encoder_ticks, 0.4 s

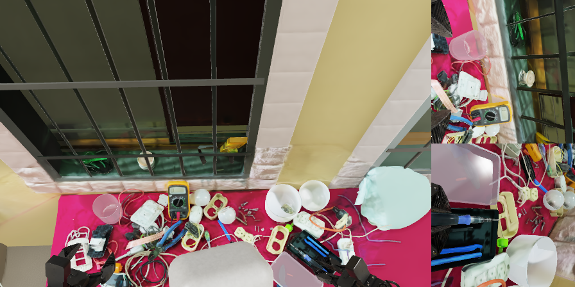R joints 59 -52 -18 -114 -25 0 31, 249 -321 46, 50 55 -67, 74 -67 0, 16. L joints 56 7 48 -161 27 48 -33, 277 329 234, 80 -23 -56, -28 -96 0, 92. Camera 7 0 1334, 47 -1 -88, -2 -100 -1
2718,1453,1843,756,1768,2043,2402,16,2682,2128,2596,218,2361,2590,1671,92

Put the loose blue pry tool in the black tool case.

2725,1451,1832,748,1768,2051,2402,31,2682,2128,2596,218,2361,2590,1671,92
